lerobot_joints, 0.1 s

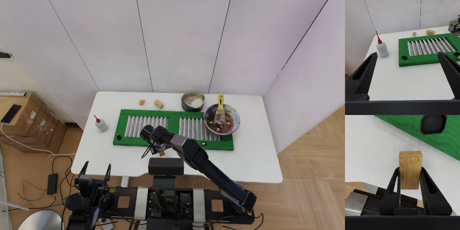R joints 57 152 -127 60 -2 32, 264 63 60, 10 5 -99, 43 -90 0, 29. L joints 0 1 -1 3 -2 5, 120 322 235, 100 -5 -5, -6 -99 -10, 98. Camera -117 -37 1054, 53 3 -85, 3 -100 -2
{"right_j1.pos": 57.3, "right_j2.pos": 151.8, "right_j3.pos": -126.6, "right_j4.pos": 60.4, "right_j5.pos": -1.9, "right_j6.pos": 32.2, "right_grip.pos": 30, "left_j1.pos": -0.4, "left_j2.pos": 1.0, "left_j3.pos": -1.1, "left_j4.pos": 2.6, "left_j5.pos": -2.2, "left_j6.pos": 4.9, "left_grip.pos": 100}

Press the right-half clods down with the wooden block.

{"right_j1.pos": 59.2, "right_j2.pos": 155.8, "right_j3.pos": -127.6, "right_j4.pos": 57.2, "right_j5.pos": -1.7, "right_j6.pos": 30.2, "right_grip.pos": 0, "left_j1.pos": -0.4, "left_j2.pos": 1.0, "left_j3.pos": -1.1, "left_j4.pos": 2.6, "left_j5.pos": -2.2, "left_j6.pos": 4.9, "left_grip.pos": 100}
